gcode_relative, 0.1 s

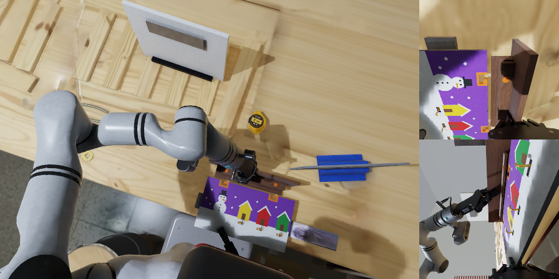R 112 -3 28, 69 72 1, 1 1 -100, 5. L 288 -35 57, 3 -49 -87, 100 4 1, 8. Camera 173 51 794, 21 7 -97, 32 -95 0

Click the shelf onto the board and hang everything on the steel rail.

T1 G91 G1 X0.0 Y0.0 Z0.0 A0.0 B0.0 C0.0 S0.0
T2 G91 G1 X-2.5 Y0.0 Z0.2 A0.0 B0.0 C0.0 S0.0
